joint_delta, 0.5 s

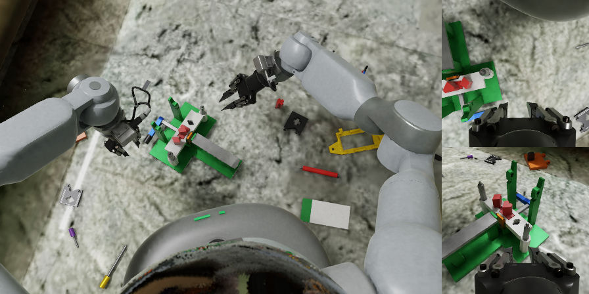R joints -11 60 -42 48 16 9 -60, 510 -92 151, -5 66 -75, 100 9 1, 26. L joints -12 -47 75 -88 12 -6 67, 410 182 208, -11 -3 -99, -55 83 4, 31. Camera 115 -5 1261, 24 -5 -97, -20 -98 0

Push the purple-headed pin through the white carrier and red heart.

R500503498495500502497499 L496583516459525424477499
